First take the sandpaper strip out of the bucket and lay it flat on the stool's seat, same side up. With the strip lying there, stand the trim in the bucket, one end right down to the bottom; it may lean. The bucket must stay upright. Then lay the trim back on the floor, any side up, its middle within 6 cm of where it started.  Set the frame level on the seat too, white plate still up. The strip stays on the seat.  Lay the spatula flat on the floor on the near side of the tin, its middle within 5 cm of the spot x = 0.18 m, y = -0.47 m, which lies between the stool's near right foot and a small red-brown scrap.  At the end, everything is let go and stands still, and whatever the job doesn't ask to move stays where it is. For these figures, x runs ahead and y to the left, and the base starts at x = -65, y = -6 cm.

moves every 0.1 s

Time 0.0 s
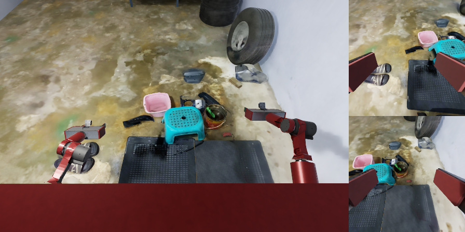C556 R611688388502566575600499498092e613652255 L390700367495567574600503504091e390655234 E500556

B505502505
R500498500 L499498502 B509503511
R500498500 L498498502 B514505515
B517506516
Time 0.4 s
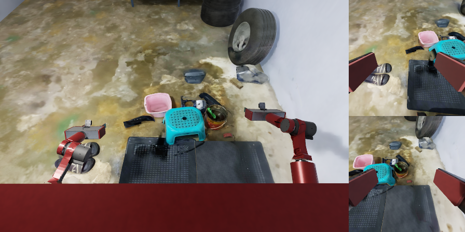C556 R609690385503566575600499497092e610654253 L388702366495567574600503504091e388657233 E500556

B518507519
B518507520
B518507520
B518507520
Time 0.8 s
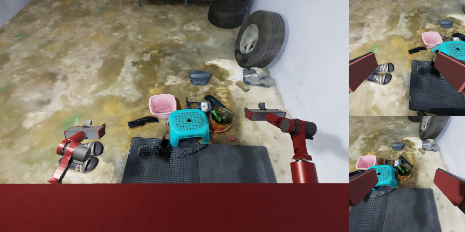C557 R609688382503566575600499497092e610652250 L388700364495567574600503503091e387655231 E500556

B518506520
B518506520
B518506520
B518507520
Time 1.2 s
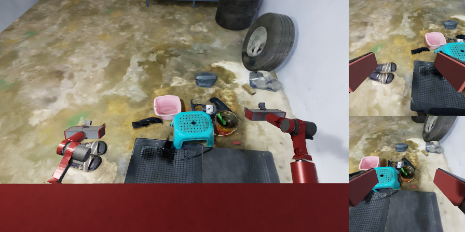C556 R611687390503566575600499497092e612651258 L389699370495567574600503504091e389654237 E500556

B518507520
B518507521
B519507521
B519507520
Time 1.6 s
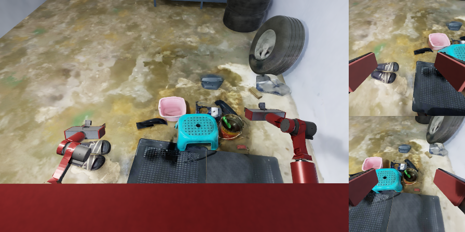C556 R609688388503566575600499497092e611652255 L388699368495567574600503504091e388655235 E500556

B519507520
B518507520
B518506520
B518506520
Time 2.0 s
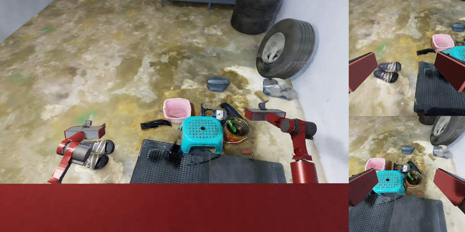C555 R609684394503566575600499497092e610648261 L388695374495567574600503504091e387651241 E500556

B518506520
B518507520
B518507521
B518507521
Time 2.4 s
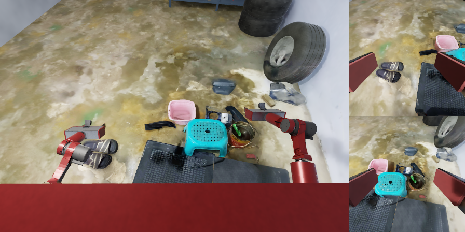C556 R609689389503566575600499497092e610653256 L388701370495567574600503503091e387656237 E500556

B518507520
B518506520
B519506520
B519506520
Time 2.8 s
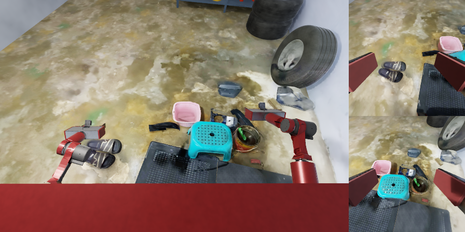C556 R614688390503566575600499497092e615652257 L393699371495567574600503503091e392655238 E500556

B519507521
B518507521
B518507520
B518506520
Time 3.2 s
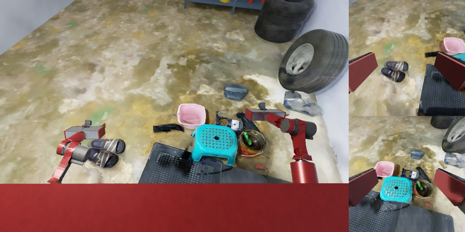C556 R612689386503566575600499497092e613653253 L390700366495567574600503503091e390656233 E500556

B518506520
B518506520
B518507520
B519507520
